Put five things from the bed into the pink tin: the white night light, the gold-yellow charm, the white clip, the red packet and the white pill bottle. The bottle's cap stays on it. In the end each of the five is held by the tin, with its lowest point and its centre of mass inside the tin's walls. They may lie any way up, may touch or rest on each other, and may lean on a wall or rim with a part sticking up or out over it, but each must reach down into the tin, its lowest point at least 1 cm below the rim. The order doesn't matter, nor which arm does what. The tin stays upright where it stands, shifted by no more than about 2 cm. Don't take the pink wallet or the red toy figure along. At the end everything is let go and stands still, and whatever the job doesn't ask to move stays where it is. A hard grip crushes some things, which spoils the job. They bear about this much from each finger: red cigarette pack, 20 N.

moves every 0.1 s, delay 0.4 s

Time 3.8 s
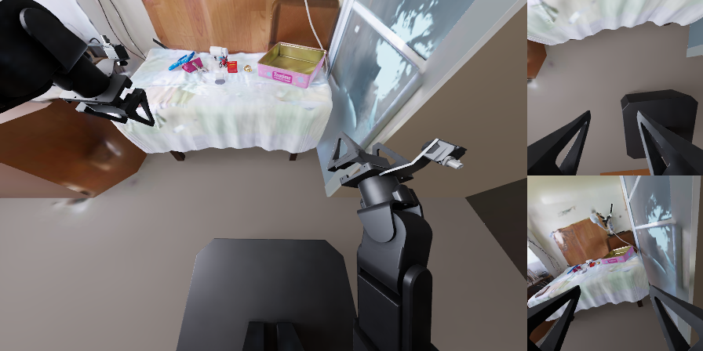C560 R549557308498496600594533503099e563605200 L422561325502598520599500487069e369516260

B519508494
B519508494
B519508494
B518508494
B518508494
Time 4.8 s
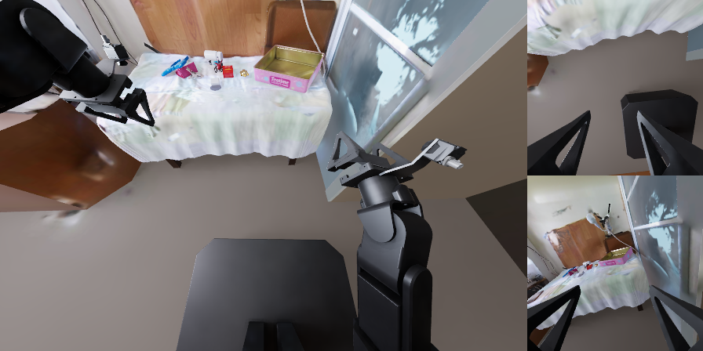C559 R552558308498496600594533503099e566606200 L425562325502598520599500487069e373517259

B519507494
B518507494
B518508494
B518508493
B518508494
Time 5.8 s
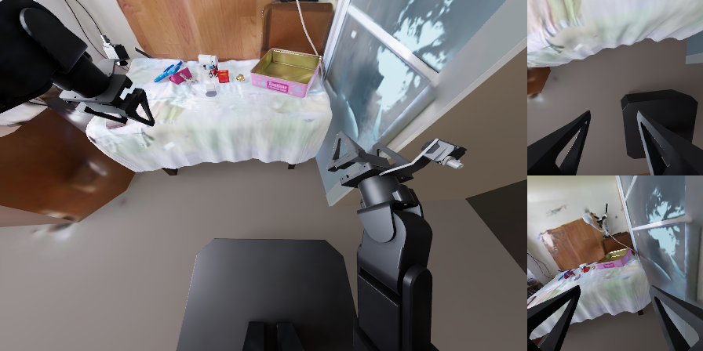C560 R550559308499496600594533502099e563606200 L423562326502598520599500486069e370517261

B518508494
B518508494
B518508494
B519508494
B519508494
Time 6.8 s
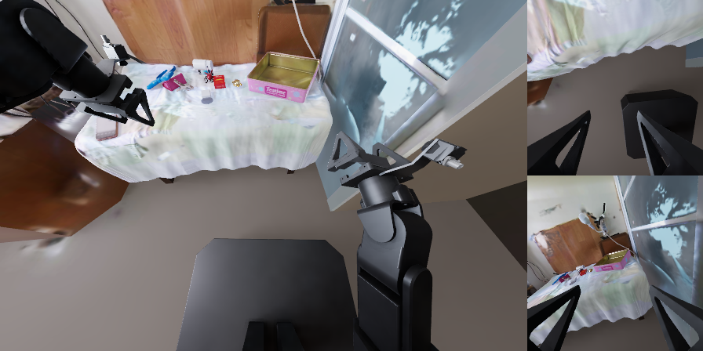C560 R550560307499496600594533502099e564607199 L424563325502598520599500486069e371518259

B518508494
B518508494
B518508494
B519508494
B519508494
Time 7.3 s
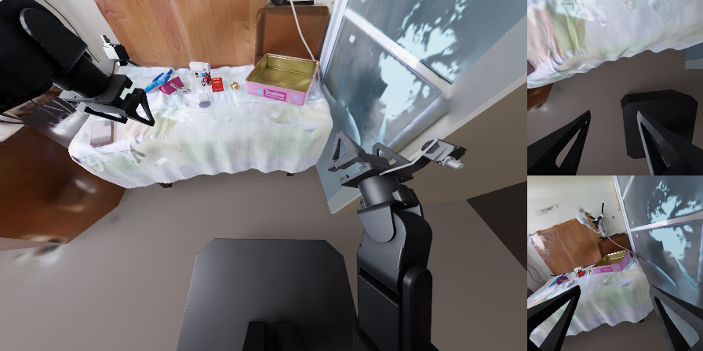C560 R552559303500496600594533502099e565607195 L426563321502598520599500486069e372518256

B519508494
B519508493
B518508494
B518508494
B518507494
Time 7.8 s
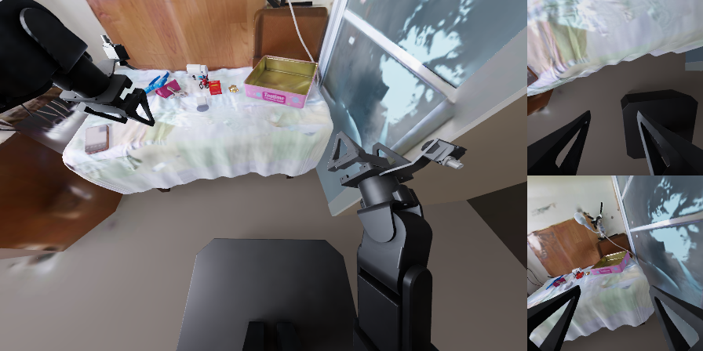C560 R550559307499496600594533502099e563606199 L424562325502598520599500486069e370517259

B518507494
B518507494
B519508494
B519508494
B519508494
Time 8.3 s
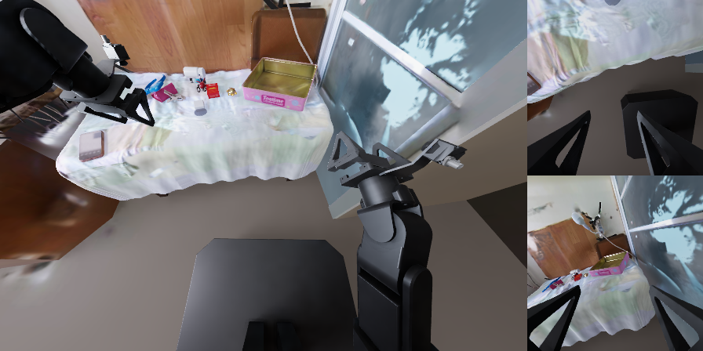C560 R552559307499496600594533502099e566607199 L426562324502598520599500487069e372518259

B519508494
B518508494
B518508494
B518508494
B518508494
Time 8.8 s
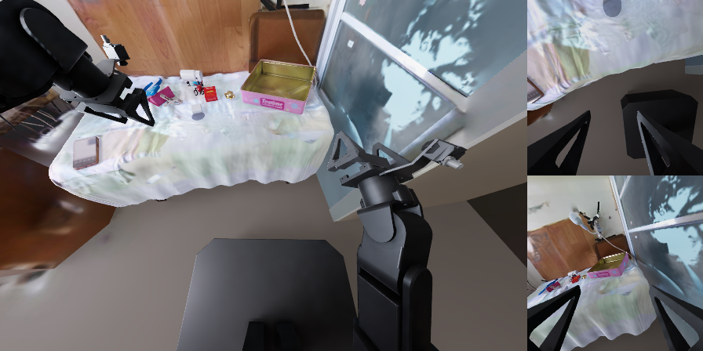C560 R549560305500496600594533501099e562607197 L423563323502598520599500486069e369518258

B518508494
B518508494
B518508494
B519508494
B519508494
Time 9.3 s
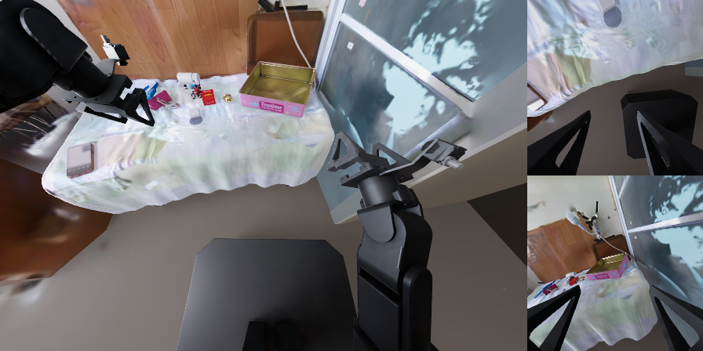C559 R551557309499496600594533502099e564605201 L425561327502598520599500486069e371516262

B519508493
B519508493
B518508494
B518508494
B518508494
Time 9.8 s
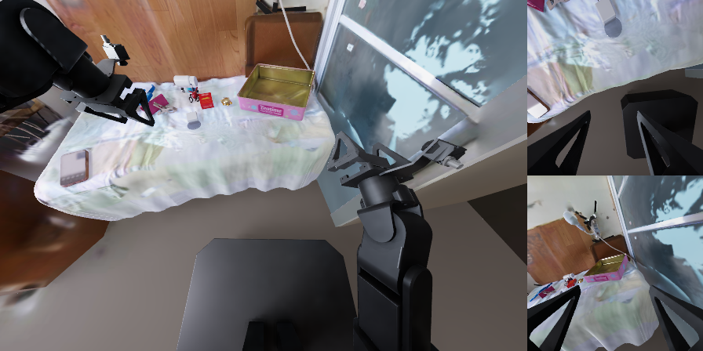C560 R549559308499496600594533502099e563606199 L423562325502598520599500486069e370517260

B518508494
B518508494
B518508494
B518508494
B518508494
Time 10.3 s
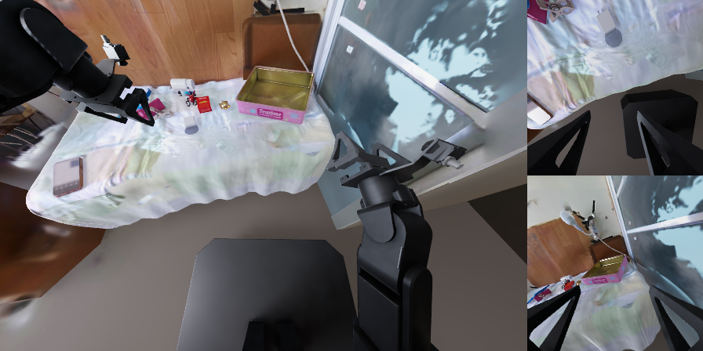C560 R553558303499496600594533502099e567606195 L427562320502598520599500487069e374517255

B519508494
B519508494
B519508494
B519508494
B518508494
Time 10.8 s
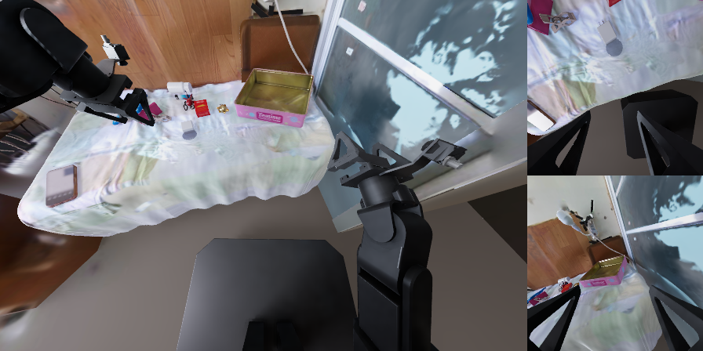C559 R551557307500496600594533501099e564605199 L425560326503598520599500486069e371515261

B518508494
B518507494
B518507494
B518508494
B518508494
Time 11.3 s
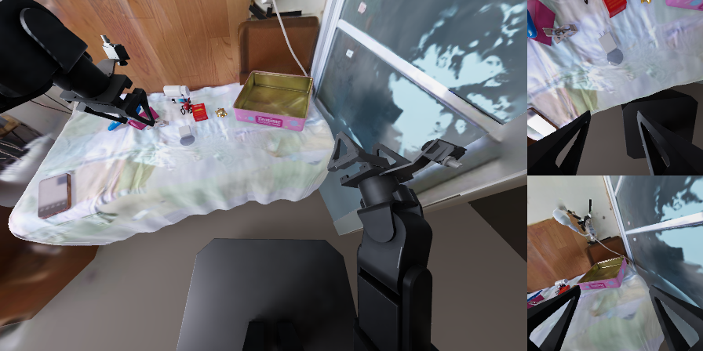C560 R549557307500496600594533502099e562605199 L422560326502598520599500486069e369515261

B518508494
B518508494
B518508494
B519508494
B519508494
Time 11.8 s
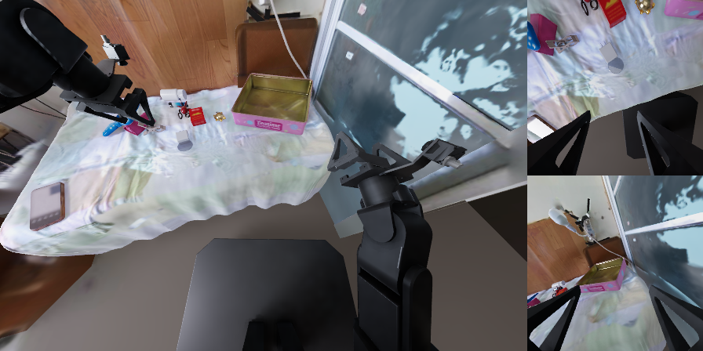C559 R550556307498496600594533503099e564603199 L423559324502598520599500487069e370514258

B519508494
B518508494
B518508494
B518508494
B518508494
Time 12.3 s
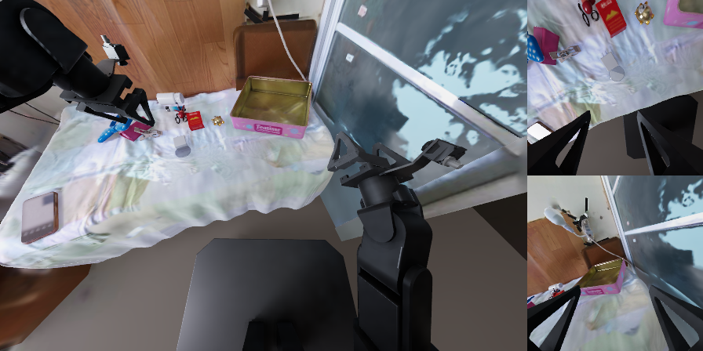C559 R552559308499496600594533502099e566606200 L426562326502598520599500486069e373517260

B518508494
B518508494
B518508494
B518508494
B514506496
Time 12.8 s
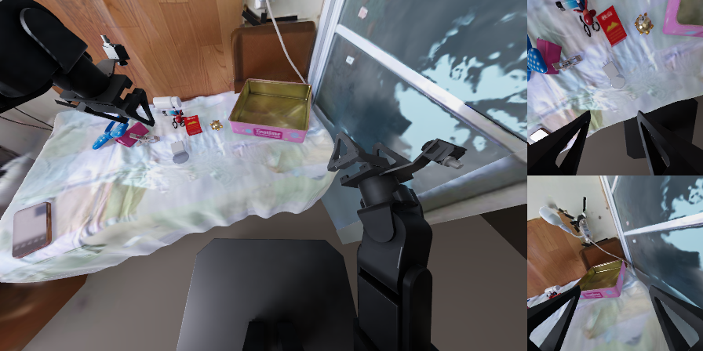C560 R551558306499496600594533502099e564606198 L425561324502598520599500486069e371517259

B509504497
B505503499
hold
hold
hold
